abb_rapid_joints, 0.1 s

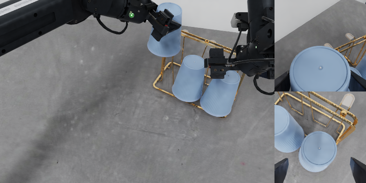R joints 13 99 91 -47 2 2, 446 -201 187, 53 11 -84, 20 -98 0, 74. L joints -28 123 121 -29 17 12, 521 -32 250, 57 -65 -50, -75 -66 0, 64. Camera -27 -81 622, 64 14 -76, 22 -98 0
T_ROB_R: MoveAbsJ [13.3,99.2,91.4,-46.5,1.6,1.6], vmax, fine, tool0;
T_ROB_R: g_MoveTo 73.7;
T_ROB_L: MoveAbsJ [-28.1,122.8,121.1,-28.6,17.2,11.5], vmax, fine, tool0;
T_ROB_L: g_MoveTo 64.3;

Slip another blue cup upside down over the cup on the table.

T_ROB_R: MoveAbsJ [13.4,100.2,85.2,-38.7,1.4,1.8], vmax, fine, tool0;
T_ROB_R: g_MoveTo 81.1;
T_ROB_L: MoveAbsJ [-28.1,122.8,121.1,-28.7,17.2,11.5], vmax, fine, tool0;
T_ROB_L: g_MoveTo 47.7;
